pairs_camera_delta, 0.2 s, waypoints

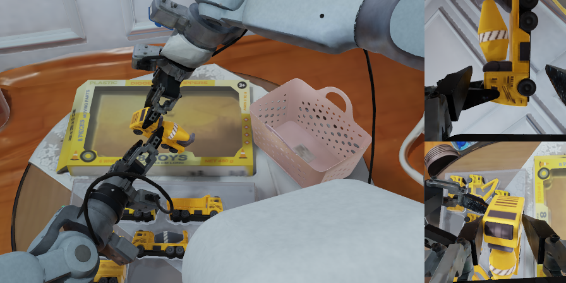R -126 -47 964, -49 63 60, -7 -72 69, 41. L -119 -9 973, 36 -67 65, -63 34 70, 73. Camera 1043, 0 -62 -79

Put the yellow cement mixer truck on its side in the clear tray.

R: position x=+0 y=+0 z=+0 rotation rx=+0.1 ry=-0.2 rz=-0.5 grip=-41 | L: position x=+5 y=-8 z=+6 rotation rx=+0.0 ry=-0.1 rz=-0.1 grip=-10
